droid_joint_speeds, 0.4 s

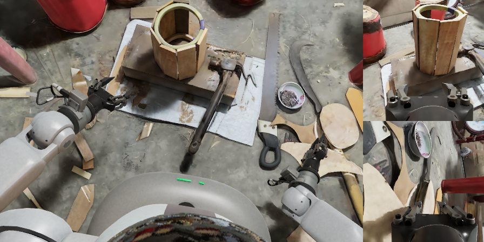R joints -45 44 -47 71 17 -28 48, 449 -402 75, 84 -29 -46, 40 -27 88, 29. L joints 88 -35 -24 -113 -46 22 -3, 429 275 264, 72 -28 -64, -35 -93 1, 70. Camera 118 19 1265, 23 5 -97, 22 -98 0

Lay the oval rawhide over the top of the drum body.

[-0.04, 0.14, 0.08, -0.16, 0.08, -0.03, 0.12, 0.71, -0.01, 0.06, 0.05, 0.00, -0.05, -0.04, -0.04, 0.27]
